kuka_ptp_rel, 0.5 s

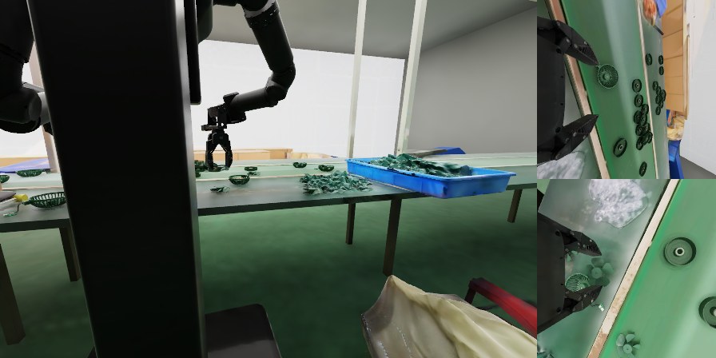R joints -47 -33 61 -84 -124 72 -70, 378 -140 65, 0 0 -100, 44 -90 0, 72. L joints 10 12 16 -116 -6 48 -37, 466 328 109, 75 -23 -62, -27 -96 3, 108. Camera -598 -123 212, 95 -23 -20, -24 -97 0

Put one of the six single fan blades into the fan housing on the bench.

R: PTP_REL {A1 5.00, A2 -13.98, A3 -0.56, A4 -12.81, A5 3.94, A6 -1.82, A7 7.87}
R: GRIP(66.1)
